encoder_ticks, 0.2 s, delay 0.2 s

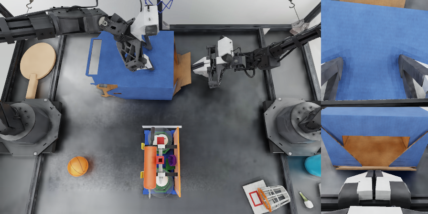R joints -52 23 50 -56 -59 13, 211 -103 48, 3 93 -36, 100 -3 2, 0. L joints 32 8 16 -21 41 40, 208 37 140, 4 -51 -86, -100 -9 0, 70. Camera -127 0 688, 29 1 -96, 0 -100 -1
1456,2309,2616,1409,1382,2196,0,2411,2136,2226,1813,2511,2498,70

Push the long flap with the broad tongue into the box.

1504,2331,2557,1454,1363,2211,0,2407,2143,2229,1819,2512,2497,71
